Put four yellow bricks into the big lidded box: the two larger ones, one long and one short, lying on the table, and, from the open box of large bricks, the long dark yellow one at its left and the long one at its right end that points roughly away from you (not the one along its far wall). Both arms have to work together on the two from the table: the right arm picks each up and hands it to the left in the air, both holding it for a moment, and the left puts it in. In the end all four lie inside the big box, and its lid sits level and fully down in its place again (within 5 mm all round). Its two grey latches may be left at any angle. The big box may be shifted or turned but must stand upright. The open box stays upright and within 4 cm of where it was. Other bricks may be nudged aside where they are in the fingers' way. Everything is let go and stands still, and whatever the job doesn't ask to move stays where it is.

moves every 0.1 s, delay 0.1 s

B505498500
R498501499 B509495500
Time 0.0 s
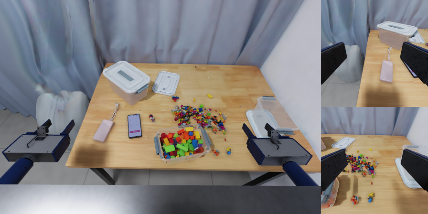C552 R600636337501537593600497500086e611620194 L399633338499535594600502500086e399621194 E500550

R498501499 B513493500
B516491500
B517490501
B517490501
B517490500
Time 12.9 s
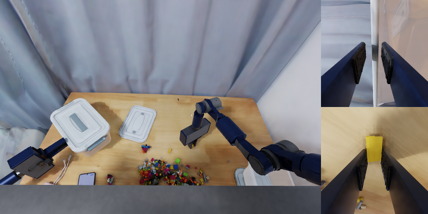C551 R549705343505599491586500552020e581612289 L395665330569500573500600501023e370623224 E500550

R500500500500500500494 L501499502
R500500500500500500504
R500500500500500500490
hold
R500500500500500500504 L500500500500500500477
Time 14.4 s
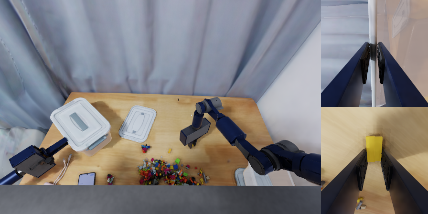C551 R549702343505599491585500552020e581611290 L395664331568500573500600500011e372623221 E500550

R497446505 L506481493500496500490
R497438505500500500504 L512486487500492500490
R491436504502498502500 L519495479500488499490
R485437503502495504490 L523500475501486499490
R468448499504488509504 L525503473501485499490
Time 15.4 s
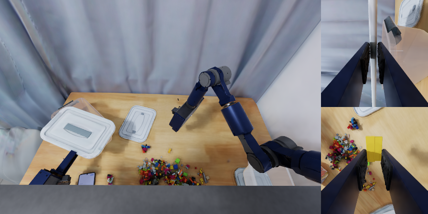C551 R515655342472596504552512585020e578610290 L416659311530496595499600504011e416618188 E500550

R436483488509475520490 L524503475501485499490
R436482487509475520490 L523503476501485499490
R436482487509475519504 L515509484501490498490
R436482488509475519500 L507514491500495498490
R445484489507479517490 L502516497
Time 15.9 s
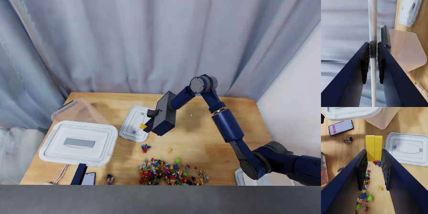C551 R481646335439580497502505600020e572611287 L425663301510494599500600506011e440611186 E500550

R453486491506482515490 L501517500
R474492495503490508504 L500509501
R493497499 L500502501
R500500500500500500490
hold
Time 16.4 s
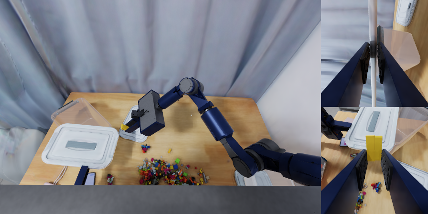C551 R468642333430571491486499599020e566608287 L426666301510494599500600506011e440613188 E500550

R500500500500500500504
L499500500500500500526
R500500500500500500490 L500500500500500500526
L500500500500500500513
R500500500500500500504
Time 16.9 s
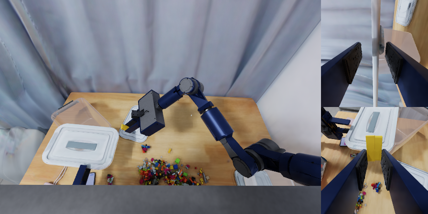C551 R468642333430571491486499599020e566608287 L425666301510494599500600506036e440613188 E500550

hold
R500500500500500500490
hold
R500500500500500500504
L499500486
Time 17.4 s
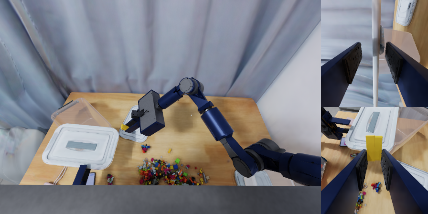C551 R468642333430571491486499599020e566608287 L425666301510494599500600506036e440612187 E500550

R500501500500500500490 L498499472
L498476478
R500500500500500500504 L499451490
L500445496499503497500
R500500500500500500490 L499447499497507494500
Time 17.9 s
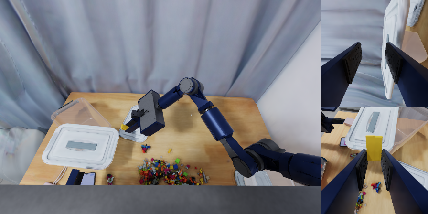C551 R468642333430571491486499599020e566608287 L425652294511493599501600507036e439604179 E500550

L499464505494518487500
R500500500500500500504 L499481511491527480500
L500487518486530479500
R500500500500500500490 L501487522483530481500
L504488527479528484500
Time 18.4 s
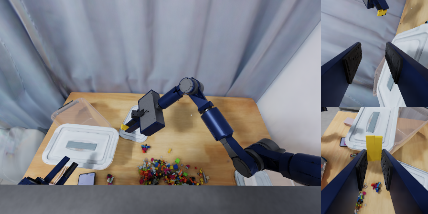C551 R468642333430571491486499599020e566608287 L424638299547502588532593481036e403600173 E500550

R500500500500500500504 L506488532476527487500
L512487535472525492500
R500500500500500500490 L516487537469523495500
L525485535467519501500
R500501500500500500504 L531484534466516506500
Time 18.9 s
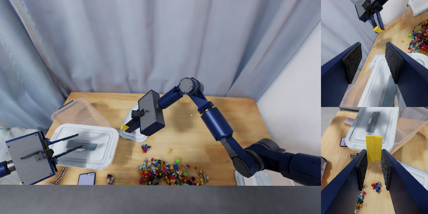C551 R468642333430571491486499599020e566608287 L429631317581526552529559425036e345587213 E500550

L540484527465511511500
R500500500500500500490 L543485524465506516500
L548496516471502518500
R500500500500500500504 L551506512475499519500
L543519506486499511500
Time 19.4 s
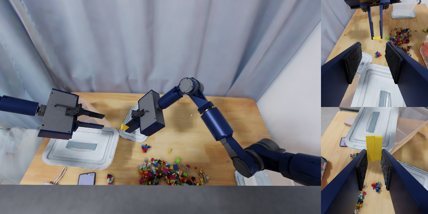C551 R468642333430571491486499599020e566608287 L454625330572568512514502401036e345540278 E500550

R500500500500500500490 L534528504497501504500
L517520500
R500500500500500500504 L505506498
hold
R500500500500500500490
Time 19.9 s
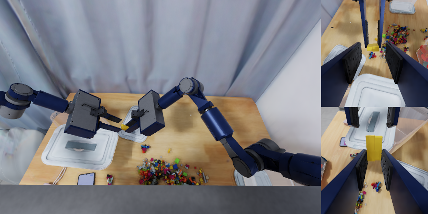C551 R468642332430571491486499599020e566608287 L462632331569571509513500401036e359535293 E500550

L504505501
R500501500500500500504 L508510503
L509511502
R500500500500500500490 L509510500
L506506500
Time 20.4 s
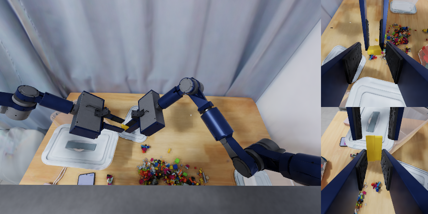C551 R468642332430571491486499599020e566608287 L465635332570571509513500401036e360538295 E500550

R500500500500500500504 L502502500
hold
R500500500500500500490
hold
R500501500500500500504 L500500500500500500478
